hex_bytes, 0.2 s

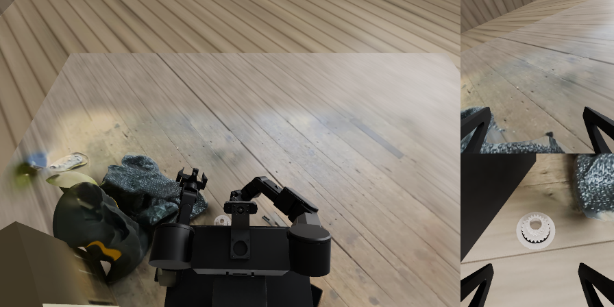R 4 1303 471, -57 76 -31, -48 0 88, 91. L -208 1127 598, 1 33 94, 94 32 -12, 99. Camera 1442, -1 85 53, 100 2 0

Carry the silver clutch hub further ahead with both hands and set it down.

84C8059A17FD8087FD19E800800800800800800021
